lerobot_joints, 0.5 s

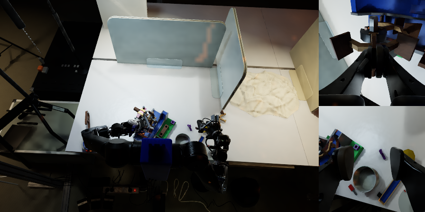R joints -18 30 30 116 61 11 -57, 268 -262 243, 76 30 -58, 11 -93 -34, 52. L joints -38 -43 76 116 10 -32 45, 288 73 185, 53 -36 -77, -66 39 -64, 5. Camera -200 -13 1278, 48 1 -88, 4 -100 1
{"right_j1.pos": -17.9, "right_j2.pos": 30.0, "right_j3.pos": 30.3, "right_j4.pos": 115.8, "right_j5.pos": 60.7, "right_j6.pos": 10.5, "right_j7.pos": -56.9, "right_grip.pos": 62, "left_j1.pos": -38.3, "left_j2.pos": -43.1, "left_j3.pos": 75.7, "left_j4.pos": 115.8, "left_j5.pos": 9.7, "left_j6.pos": -32.1, "left_j7.pos": 44.8, "left_grip.pos": 6}

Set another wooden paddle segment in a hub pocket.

{"right_j1.pos": -17.9, "right_j2.pos": 30.0, "right_j3.pos": 30.3, "right_j4.pos": 115.8, "right_j5.pos": 60.7, "right_j6.pos": 10.5, "right_j7.pos": -56.9, "right_grip.pos": 63, "left_j1.pos": -38.6, "left_j2.pos": -41.3, "left_j3.pos": 75.7, "left_j4.pos": 116.2, "left_j5.pos": 8.4, "left_j6.pos": -34.4, "left_j7.pos": 50.2, "left_grip.pos": 0}
